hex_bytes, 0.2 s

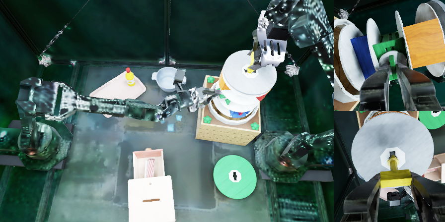R 242 505 378, 1 100 -1, -11 -1 -99, 42. L 172 650 353, 93 3 36, 11 -98 -19, 9. Camera 927, 0 91 41, 100 -1 0

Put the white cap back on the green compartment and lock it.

800800800800800800FFF802807802801803A50FFF
